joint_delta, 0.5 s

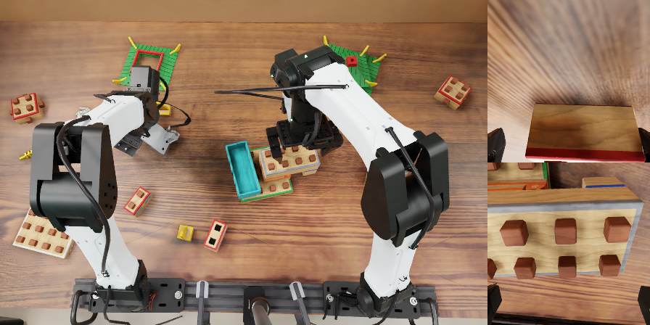R joints 27 114 97 -85 -2 14, 291 -100 118, -22 -6 -97, 20 -98 2, 91. L joints -2 113 67 -32 -29 113, 388 320 27, 21 48 -85, -93 36 -3, 85. Camera -7 14 837, 36 2 -93, 2 -100 -1

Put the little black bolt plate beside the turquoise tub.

R525392518537361548501 L505509492504506505501
